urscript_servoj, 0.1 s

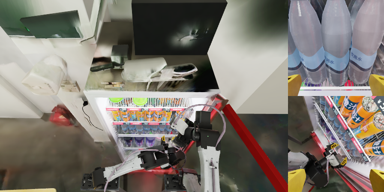R joints -7 56 65 -75 -25 -62, 205 -184 698, 44 38 -81, 83 -53 19, 76. L joints -72 170 91 53 -70 -25, 304 -197 339, 99 0 -15, 0 -100 -1, 80. Camera -99 -22 1448, 57 1 -82, 1 -100 -1
servoj([-0.1306, 0.9701, 1.1420, -1.3074, -0.4428, -1.0867]) # right
rq_move(48) # right
servoj([-1.2575, 2.9718, 1.5822, 0.9182, -1.2251, -0.4380]) # left
rq_move(39) # left

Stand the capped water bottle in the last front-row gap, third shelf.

servoj([-1.2817, 2.9216, 1.5453, 0.8964, -1.2555, -0.4526]) # left
rq_move(37) # left
